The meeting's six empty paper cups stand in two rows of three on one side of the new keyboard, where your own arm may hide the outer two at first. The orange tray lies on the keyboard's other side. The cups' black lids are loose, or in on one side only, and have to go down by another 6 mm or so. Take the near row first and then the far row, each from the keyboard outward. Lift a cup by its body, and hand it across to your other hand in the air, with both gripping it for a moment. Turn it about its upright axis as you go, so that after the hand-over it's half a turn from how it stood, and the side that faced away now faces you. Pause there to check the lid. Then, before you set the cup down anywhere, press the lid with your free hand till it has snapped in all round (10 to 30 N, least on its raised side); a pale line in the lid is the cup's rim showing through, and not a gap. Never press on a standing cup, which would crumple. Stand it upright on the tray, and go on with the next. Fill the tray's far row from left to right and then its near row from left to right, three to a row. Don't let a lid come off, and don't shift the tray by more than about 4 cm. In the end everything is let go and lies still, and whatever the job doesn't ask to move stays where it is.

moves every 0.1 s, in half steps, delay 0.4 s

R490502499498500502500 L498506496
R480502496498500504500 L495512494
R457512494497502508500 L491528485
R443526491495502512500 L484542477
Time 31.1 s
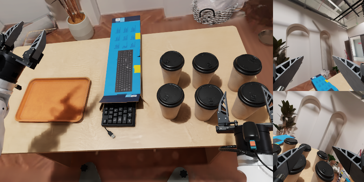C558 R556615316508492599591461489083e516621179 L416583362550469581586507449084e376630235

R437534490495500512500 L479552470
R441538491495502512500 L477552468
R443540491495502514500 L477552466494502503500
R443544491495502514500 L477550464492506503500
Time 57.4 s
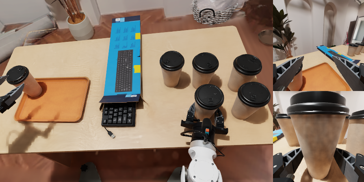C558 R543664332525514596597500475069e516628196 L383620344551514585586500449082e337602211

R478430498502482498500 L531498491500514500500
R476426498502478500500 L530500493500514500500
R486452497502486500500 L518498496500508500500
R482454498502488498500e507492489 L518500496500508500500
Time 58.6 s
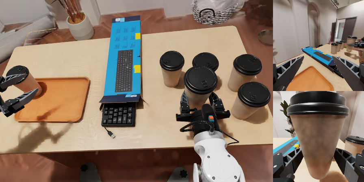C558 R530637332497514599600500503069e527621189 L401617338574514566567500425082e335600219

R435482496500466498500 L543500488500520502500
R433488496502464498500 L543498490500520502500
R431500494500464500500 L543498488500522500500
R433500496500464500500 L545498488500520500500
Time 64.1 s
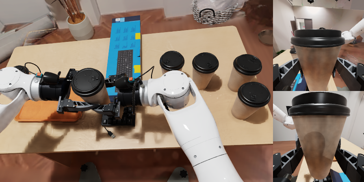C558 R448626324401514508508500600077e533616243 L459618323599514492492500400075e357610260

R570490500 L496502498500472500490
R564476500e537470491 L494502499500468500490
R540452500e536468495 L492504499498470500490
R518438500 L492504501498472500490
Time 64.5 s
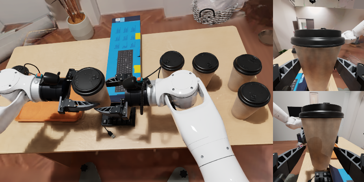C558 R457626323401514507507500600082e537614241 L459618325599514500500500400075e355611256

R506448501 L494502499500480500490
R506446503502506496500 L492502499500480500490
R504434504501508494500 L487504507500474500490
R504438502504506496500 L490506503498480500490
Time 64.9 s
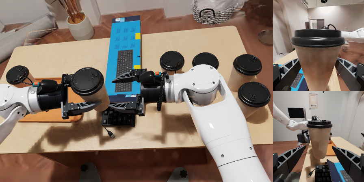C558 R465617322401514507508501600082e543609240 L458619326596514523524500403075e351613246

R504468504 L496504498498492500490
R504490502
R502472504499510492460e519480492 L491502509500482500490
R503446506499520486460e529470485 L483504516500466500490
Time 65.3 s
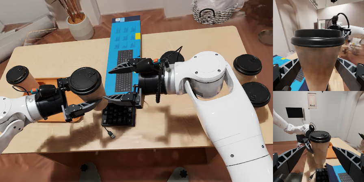C558 R465607323402516511511501599082e546606240 L456619327592514537537500407075e349614240

R492456505500522482460 L487506507500464500490
R485478507498524482460 L487506507500464500490
R473496508497520486470 L487504507498466498490
R467502513499514490487 L487504507498466498490
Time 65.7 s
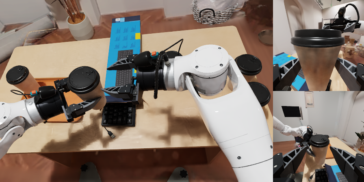C558 R465601323404521517517501598058e548603239 L454620330587514548548500412075e350615237

R461504515499508494500 L485504509500464498490
R457504516 L489506507500464498490
R457506516 L489506509498464498490
R461508517 L491504507498466498490
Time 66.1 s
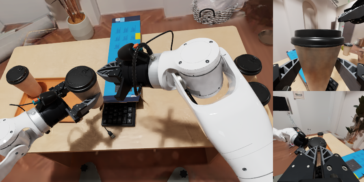C558 R461598325411532531533500594005e550602238 L450621333570514570571500429075e353619228

R479504514 L498502502500482498490
R483504512 L502502500500486498490
R481504516 L494502505500480500490
R479504514 L500502502498482500490
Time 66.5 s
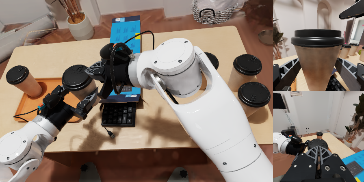C558 R453599328412534533535500594003e546604243 L446622336547514587588501452075e361625223

R485504511 L500502502500486500490
R489504509 L502500500500492498490
R491504509 L502502500500494500490
R491502511 L500502500500494500490
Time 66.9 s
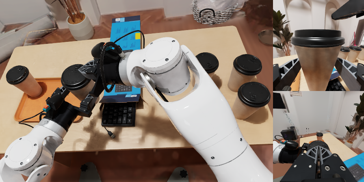C558 R448600330412534533535500594003e542606246 L445622337534514593594500465075e368628221

R489502511 L500502500500494500490
R491502509
R497502506e503494506
R501502506e506492503 Le510502495
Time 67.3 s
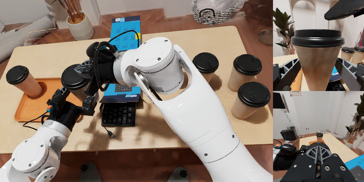C558 R445600331412534533535500594003e540606248 L444622337528514595596500472075e373630220

R505502506 Le510502495
R505502506
R505502506
R504500504
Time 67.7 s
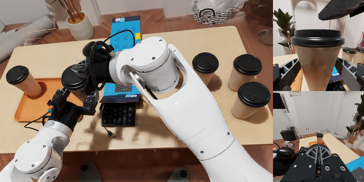C558 R443601332412534533535500594003e540606250 L444622337526513596597500474075e374630220

hold
hold
hold
hold
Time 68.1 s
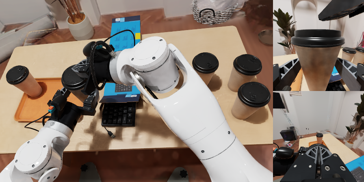C558 R443601332412534533535500594003e540606249 L444622337526514596597500474075e375630219

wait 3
R498506482
R495512462
R493524470
R497532492
R500538502
R500542502
R502540502 L500494502
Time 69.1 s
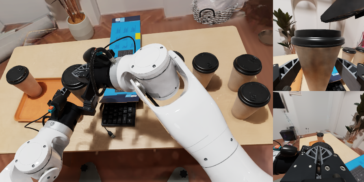C558 R443602329412534534536500593003e541607247 L444622337526514596597500474075e375630219

R502536500 L502490502
R502530500495500494500 L502488500
R502530500493502495500 L502488500
R502504498493502495500 L502488502
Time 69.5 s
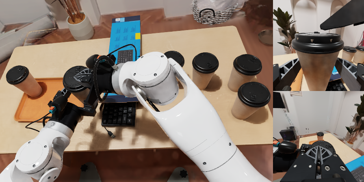C558 R443606329411532534535498594003e541608245 L444624337525515596597501474075e375630219

R502478496494502497500 L502488500
R499456494 L500492502
R497446494 L498506502
R496460496 L498516500
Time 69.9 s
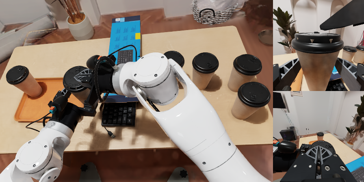C558 R443607329411532533535499594003e541608245 L444624337525515596597501474075e375630219

R498484498 L498516498
L498512498
L498510498
L498506500
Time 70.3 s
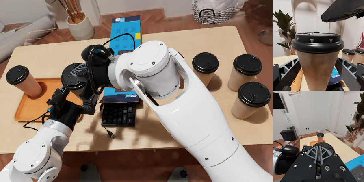C558 R443599329412534533536501593003e541606247 L444621337526512596597500474075e375630219

L500504500
hold
hold
hold
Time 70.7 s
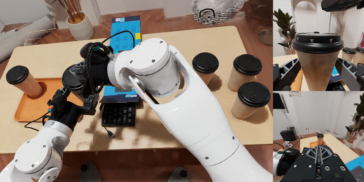C558 R443598329412534534536500593003e541606248 L444622337526513596597500474075e375630219

R508500497500502500540 L494500503500498500490
R518500494502504500540 L489500507
R544500494502514500540 L475500516498498500490
R561502491500520502540 L464500523500496500490
R569510488500520502534 L452498528
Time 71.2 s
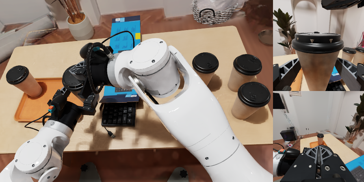C558 R443598328412534534536500593010e542606247 L444622337525514596597500474075e375630219

R569516488502522502517e539488424 L449502533500496500490
R565522488502524502505e535486421 L447506533
R563526486502522502500 L451506532502494500490
R561530487500522502500 L450512530502494500490
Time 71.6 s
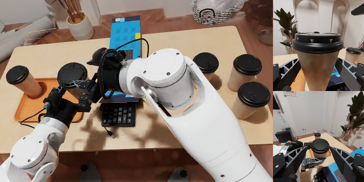C558 R454599326416533544546500589078e547606236 L437623341524514596597500476075e373630220

R561534489500524502500 L454516530500496500490
R561534489502524502500 L452520530500494502490
R561534487502522500500 L454520528502494500490
R561534487500522500500 L456524528500496500490
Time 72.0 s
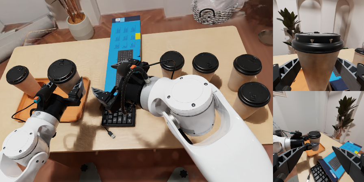C558 R468604324424530558561500579082e552604220 L427625347520514597598499480075e370629221

R561534489500522502500 L456524528500496500490
R559534489502524502500e476510432 L454522530502494500490
R561536489502524502500e470512434 L454524528
R559534489502522504500 L456522528500496500490
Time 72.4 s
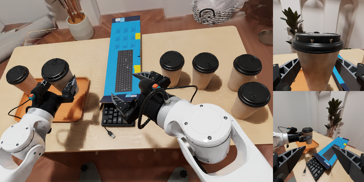C558 R479609322433528569572500570082e553602206 L419630352517514598599500483075e368628222

R563534490502524502500 L454522530500494500490e503502512
R565536490500524502500 L456522530500494500490
R563536488500524502500 L456522528
R565536488502524500500 L458522528502496500490
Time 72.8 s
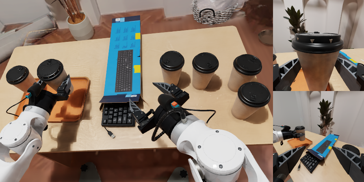C558 R491616319445526579582500557082e549603193 L410635358514514598599500486075e366627223

R563536488502524502500 L454522530
R565538488502524502500 L458526528500496500490
R565538488502524500500 L456526528
R565538488500524500500 L464530523
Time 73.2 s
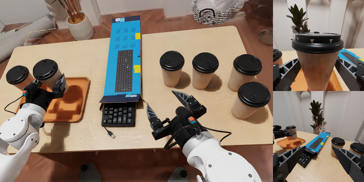C558 R503623317458524588590500543082e543604182 L401641363510515598599499490075e366627226

R563536488502524502500 L464530521
R563536488502524502500 L473526514
R563538486500524502500 L481522512
R563538486502524500500 L491518507
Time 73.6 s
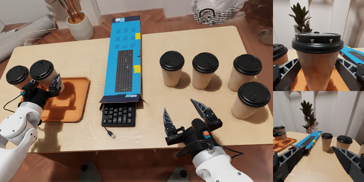C558 R516630314473522594596500527082e537605175 L393647368508515599600499492075e366627229

R563540486502524500500 L496514504
R559540485500524502500 L502508504
R559538487502524500500 L504504504
R561536489502522500500 L504500502
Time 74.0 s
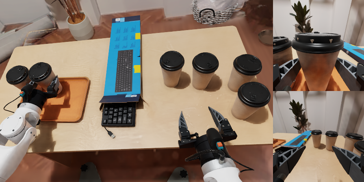C558 R529636312490519598599500511082e531606172 L387653371508515599600500492075e366627231

R561538489502522502500 L504498502
R563536490502524500500e471526509 L504498502500500500514
R561538491502522500500 L504498502500500500509
R562534493504520500500 L503496492502500500506
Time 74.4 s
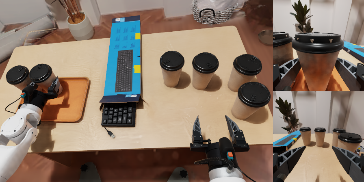C558 R541643309506518598600499494082e526609171 L387655371507515599600500493075e366627232

R564536494502520500500 L502494482
R538524497500512500500 L499502484
R528522500500508500500 L496500472
R534526501502510500500 L495496462
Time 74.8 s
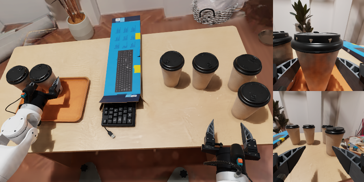C558 R554650307522515596598500478082e521613172 L387655371507515599600500493082e366627231

R534530499500510500500 L496500458
R520520498 L496500474
R512510501 L496500478
R508508503500502500500 L496498478
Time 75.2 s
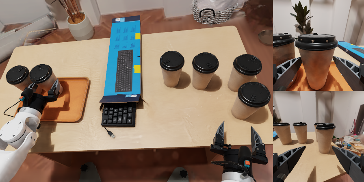C558 R564656307531514594595500469082e520616175 L387654365508514599600500492082e365627227

R508506503 L496500478
R506506501 L496500482
R504506502500502500500 L497498484
R504504502 L497498484
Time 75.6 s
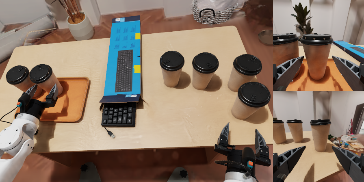C558 R566659307533514593594500467082e520618177 L387654361508514599600500492082e363626222

R504506502 L497500484
R506506501 L497500488
R502504502 L497500494
hold
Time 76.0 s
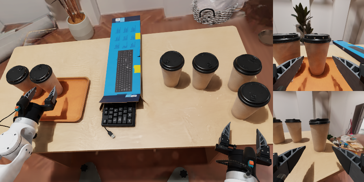C558 R568659307534514593594500466082e520618178 L387654357508514599600500492082e362625219

hold
hold
hold
hold
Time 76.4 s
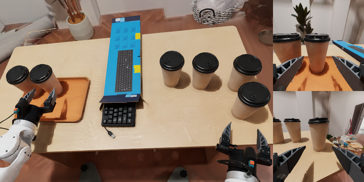C558 R568660307534514593594500465082e521619180 L386654355507514599600500493082e362625217

hold
R505502512 L502496498
R508504523 L502492496
R516506545 L503486494
R521508558 L505480490
R524506564 L509468485
R524510564 L512460481
R521510560 L514452481
R521508554 L516450478500504500500
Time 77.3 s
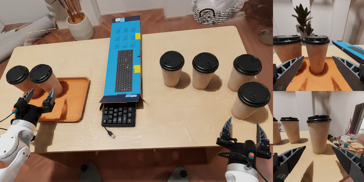C558 R571661316534514593594500465082e523622187 L387651354507514599600500493082e361624215

R515508539 L520450480500508500500
R510506527 L523450482500512500500
R505504512 L525448484500516500500
L525448486500518502500
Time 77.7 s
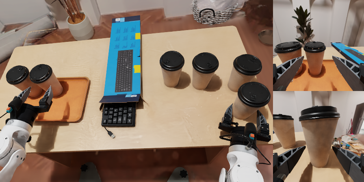C558 R575663327534514593594500465082e525624197 L389643351508514599600500492082e359623212

R500502500500502500480 L525450488500520502500
R500502500500502500480 L525450490500520500500
R500498500500500500489 L523454490500520500500
R500494498500500500494 L525458488502520502500
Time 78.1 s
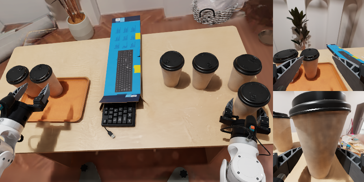C558 R577663331534514593594500465082e527625203 L394632347517514598599499483082e354619210

R496470498500500500494 L525466488500520502500
R494448499500502500494 L525474490500520500500
R486430501502502500504 L519482492500516500500
R476428500 L515488493500514502500
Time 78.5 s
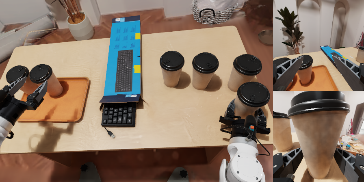C558 R577664331535514593594500465069e527625202 L399622345531514594595499469082e349615211

R474426498 L516490495500512502500
R484448497 L510494497500508500500e500500502
R478450498 L512496497500508500500
R470444497 L514498495500510500500
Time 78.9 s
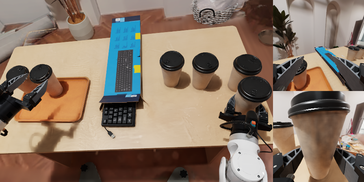C558 R574654331535515592594500465069e527624199 L404618343543514589590499457082e345612212

R462432499 L516498495500512500500
R474452498 L510498497502508500500
R468456499 L510498497502510500500
R455454496 L516502495500514500500
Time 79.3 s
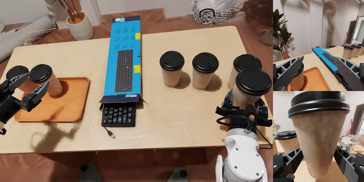C558 R569643331535515592594500465069e527623195 L407617341549515586587499450082e344611213

R450450498e477510494 L516500495500514500500
R444466497502494500500e479508492 L519500492500516502500
R438472497502492500500 L523500492500518502500
R431486496500480500500 L525498492500520500500
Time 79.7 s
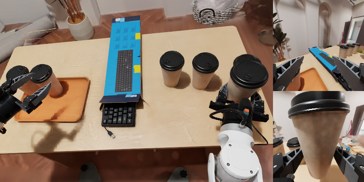C558 R562633331535515592593500464069e525623193 L409616340556514582583500444082e343610214

R427494496502470500500 L525498490500520500500
R433500496500468498500 L523500492500518500500
R433498496500466500500 L525500492500520500500
R431496496500464500500 L525498490500520500500
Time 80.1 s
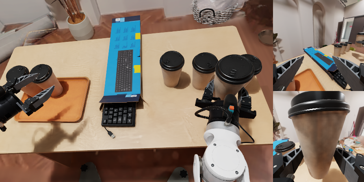C558 R550627331529514594595500470069e523624191 L414616338566514574575500434082e341608217

R435496496500466498500 L523498492502518500500
R435496496502466498500 L523500492502520500500
R433500496500464500500 L523500492500520500500
R433504496498464500500 L523498492500520502500
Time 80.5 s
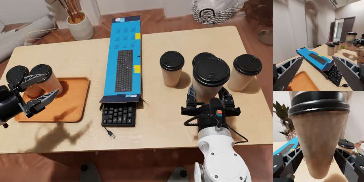C558 R534627330504514599600501495069e527620187 L419617336576514564564499424082e340607221

R434500498500466500500 L525498490500520500500
R434498498500466500500 L523498492500520500500
R434498498500464500500 L525498492502520500500
R434498498502464498500 L525496492502518500500
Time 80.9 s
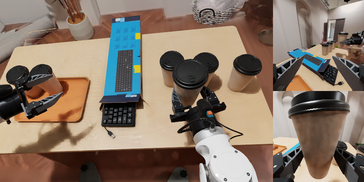C558 R519626329478514596597500523069e534616188 L424617333584514552553499415082e339607226

R434500498502466498500 L525498492500518500500
R432500498500466500500 L525500492500520500500
R432500498500464500500 L525500492500520500500
R434498498500464500500 L525498492502520500500
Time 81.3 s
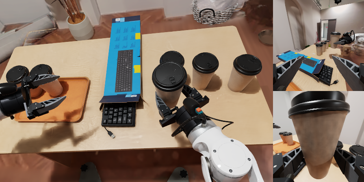C558 R504626328453514587588500548069e540613193 L429616331591514539540500408082e340607232

R434498500500466500500 L523498492502520500500
R432498500502466500500 L522498494500520500500
R432500498502464500500 L522498494500520500500
R432500500500464500500 L520496494502520500500
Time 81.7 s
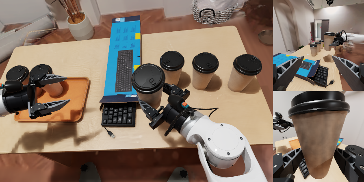C558 R489626327431514571572500570069e544613203 L434617328596514526526499403082e342608239

R432498500500466500500 L516498495502520500500
R432498500500466500500 L514498497500518500500
R434498500500466500500 L512498499500518500500
R460498502500480500500 L508498501502510500500
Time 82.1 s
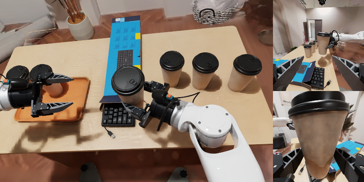C558 R475627326414514550550500586069e544614216 L438617326598514511511499401082e346608245

R466498503500484500500 L506498501502506500500
R460500500500480500500 L506500497500508502500
R460496500502482502500 L506500499500508502500
R472498500502486502500 L504498500
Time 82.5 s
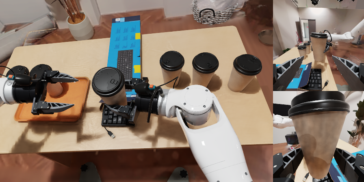C558 R462626325405514528528500596069e540616230 L441616325599514499499500400082e349609252

R478500502500492500500
R480498502500494500500 L502500500500504500500
R480498500 L504500498e495488510
R482498502500496500500 Le491486509
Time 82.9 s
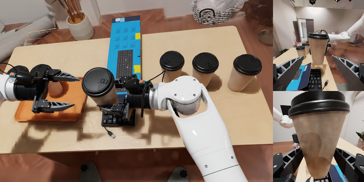C558 R455626324402514515515500599069e536616238 L441616325599514494494500400082e351608254

R484500501
R484498501500496500500
R484500499
R490498501
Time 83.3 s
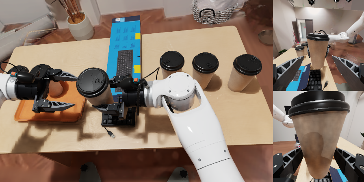C558 R451626324402514511511500599069e534616241 L442616325599514493493500400082e350607255

R496500500
hold
hold
hold
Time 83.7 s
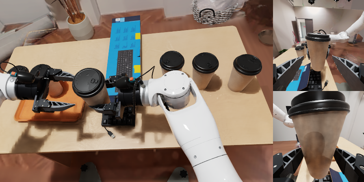C558 R448626324401514509509500600069e533616243 L442616325599514493493500400082e350607256

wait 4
L514502501
L528502500
L550506494
L564506492
L561506491
